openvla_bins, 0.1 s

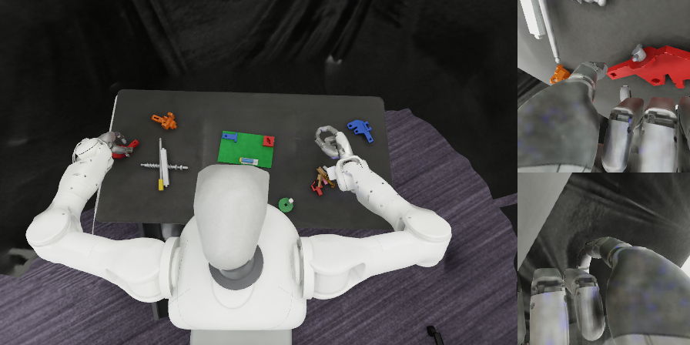R 213 -145 1166, -85 -37 37, -52 66 -54, 0, tips -31 -95 187, -32 -99 188, -17 -77 100, 3 -78 93, 23 -84 83. L -532 -107 1263, 33 21 92, -71 -59 38, 35, tips -46 74 198, -45 118 199, -20 75 101, 1 77 96, 18 80 85. Camera 1240, 1 -30 -95

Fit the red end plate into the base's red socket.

129 127 128 128 127 129 0 128 128 128 128 128 128 128 128 128 128 128 128 128 128 128 127 128 128 128 128 128 94 128 128 128 128 128 128 128 128 128 128 128 128 128 128 128
